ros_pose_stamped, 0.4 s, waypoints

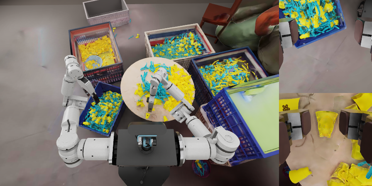R 419 -66 44, -1 0 -100, 97 -25 -1, 57. L 438 430 221, -9 -2 -100, -67 -74 8, 102. Camera -102 27 1354, 46 1 -89, 0 -100 -1
right_pose: {position: {x: 0.4191, y: -0.0660, z: 0.0437}, orientation: {x: -0.790, y: -0.613, z: 0.003, w: 0.006}}
right_gripper: {position: 0.0574}
left_pose: {position: {x: 0.4377, y: 0.4299, z: 0.2213}, orientation: {x: 0.931, y: -0.362, z: -0.035, w: 0.027}}
left_gripper: {position: 0.1020}

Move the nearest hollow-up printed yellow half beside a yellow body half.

right_pose: {position: {x: 0.4188, y: -0.0700, z: 0.0203}, orientation: {x: -0.790, y: -0.613, z: 0.003, w: 0.005}}
right_gripper: {position: 0.0568}
left_pose: {position: {x: 0.4377, y: 0.4299, z: 0.2214}, orientation: {x: 0.931, y: -0.361, z: -0.035, w: 0.027}}
